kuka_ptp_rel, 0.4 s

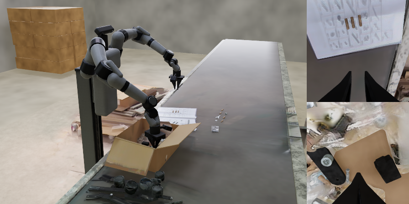R joints -64 46 -86 -80 34 43 -33, 424 -286 47, 2 0 -100, 87 -50 2, 0. L joints -70 84 -82 -103 2 10 -60, 350 392 176, 0 0 -100, -100 -2 0, 18. Camera 903 -1660 839, -32 89 -34, 94 34 0

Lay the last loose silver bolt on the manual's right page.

R: PTP_REL {A1 0.03, A2 -0.11, A3 0.00, A4 0.18, A5 0.01, A6 -0.03, A7 -0.15}
L: GRIP(19.3)
